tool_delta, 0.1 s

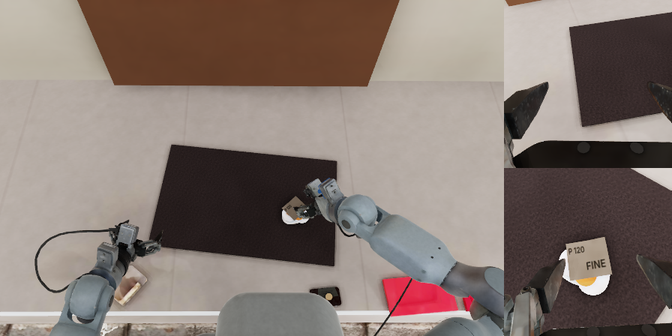R 168 1258 548, -34 82 46, 81 1 58, 78. L -300 1162 433, 21 58 79, 96 3 -28, 101. Camera 1353, 0 88 47, 100 0 0

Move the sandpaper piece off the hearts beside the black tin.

R500500508501493495499
